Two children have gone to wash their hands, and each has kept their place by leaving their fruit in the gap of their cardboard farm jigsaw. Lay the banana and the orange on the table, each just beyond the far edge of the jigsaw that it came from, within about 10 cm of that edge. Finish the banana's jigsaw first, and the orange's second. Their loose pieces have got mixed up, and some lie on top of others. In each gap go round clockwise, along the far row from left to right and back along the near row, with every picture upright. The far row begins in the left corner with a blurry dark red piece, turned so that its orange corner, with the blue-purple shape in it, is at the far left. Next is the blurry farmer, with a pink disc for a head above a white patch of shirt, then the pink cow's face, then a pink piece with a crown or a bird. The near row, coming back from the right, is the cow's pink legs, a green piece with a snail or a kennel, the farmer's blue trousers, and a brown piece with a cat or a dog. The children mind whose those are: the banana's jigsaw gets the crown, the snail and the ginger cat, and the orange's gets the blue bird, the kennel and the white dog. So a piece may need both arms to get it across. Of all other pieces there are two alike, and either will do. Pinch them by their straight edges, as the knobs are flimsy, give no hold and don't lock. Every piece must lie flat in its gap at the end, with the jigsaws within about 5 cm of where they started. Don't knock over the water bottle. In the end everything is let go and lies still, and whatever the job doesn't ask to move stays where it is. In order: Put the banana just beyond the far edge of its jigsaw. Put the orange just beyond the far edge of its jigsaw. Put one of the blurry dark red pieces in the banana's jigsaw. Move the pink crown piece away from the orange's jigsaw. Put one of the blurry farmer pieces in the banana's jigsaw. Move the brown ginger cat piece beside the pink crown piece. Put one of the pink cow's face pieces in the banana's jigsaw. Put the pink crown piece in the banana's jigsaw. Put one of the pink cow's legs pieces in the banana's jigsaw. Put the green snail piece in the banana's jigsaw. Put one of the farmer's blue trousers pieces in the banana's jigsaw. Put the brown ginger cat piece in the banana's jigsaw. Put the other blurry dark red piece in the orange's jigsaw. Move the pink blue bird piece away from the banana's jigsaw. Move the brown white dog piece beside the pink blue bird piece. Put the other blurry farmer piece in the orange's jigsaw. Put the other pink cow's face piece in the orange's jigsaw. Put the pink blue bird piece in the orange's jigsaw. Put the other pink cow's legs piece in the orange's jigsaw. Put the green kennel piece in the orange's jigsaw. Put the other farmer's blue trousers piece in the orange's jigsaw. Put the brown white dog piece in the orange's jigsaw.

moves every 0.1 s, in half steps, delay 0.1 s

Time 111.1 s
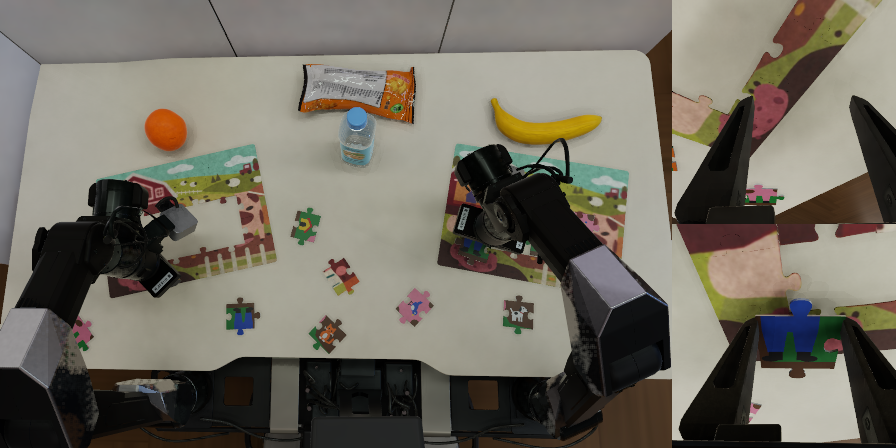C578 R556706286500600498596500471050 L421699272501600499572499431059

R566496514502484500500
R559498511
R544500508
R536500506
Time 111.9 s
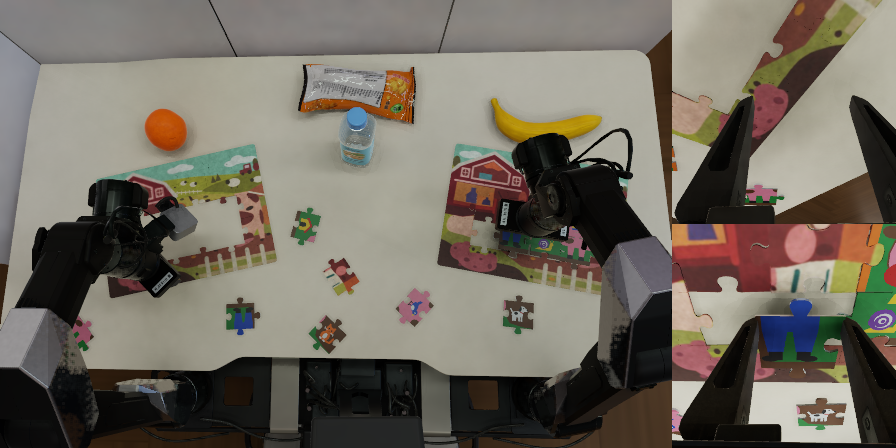C578 R571707290500600499598500481050 L421699272501600499572499431059

R510506500
R510510500
R510510498
R508510499
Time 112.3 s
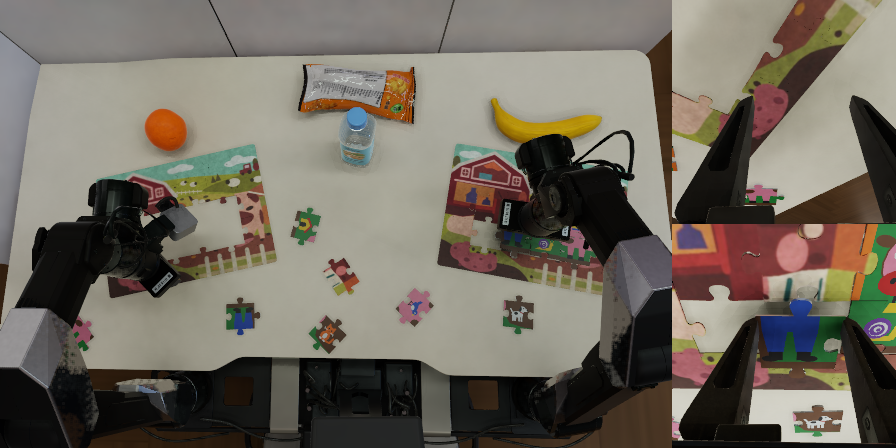C578 R572709290500600499598500481050 L421699272501600499572499431059

R506506497
R506500499
R506498499
R506496499
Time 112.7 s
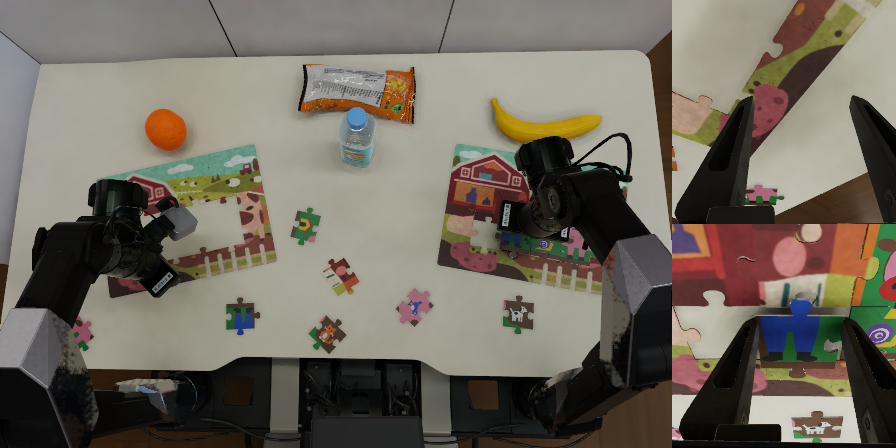C578 R573710290500600499598500481050 L421699272501600499572499431059

R506496499
R506496499
R504498499
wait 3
R502502500500500500507
R502504498
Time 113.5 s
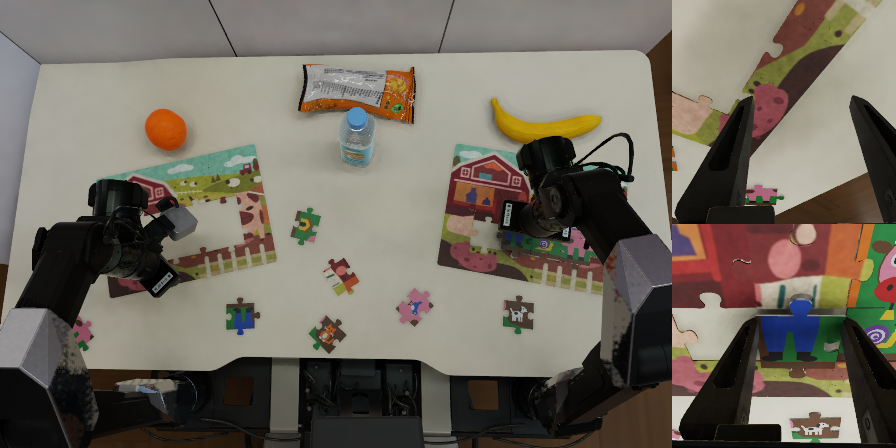C578 R573710290500600499598500481050 L421699272501600499572499431059

R502506498
R500506500
hold
hold
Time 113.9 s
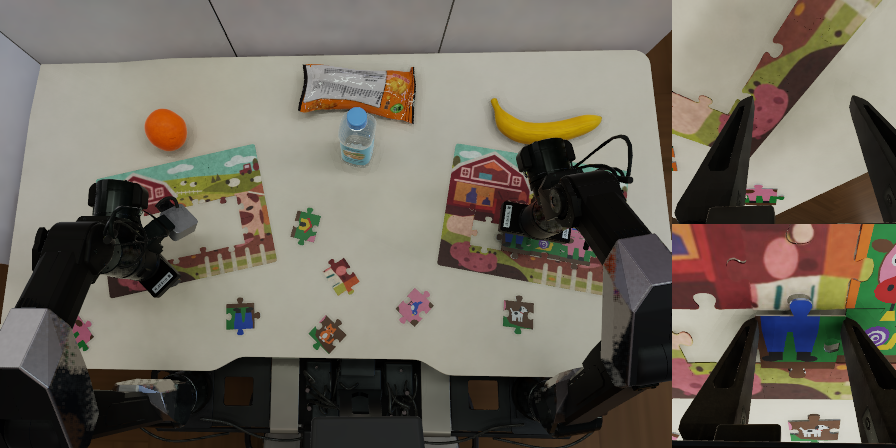C578 R573711290500600499598500480050 L421699272501600499572499431059

hold
hold
R500500502500500500514
R500500500500500500509
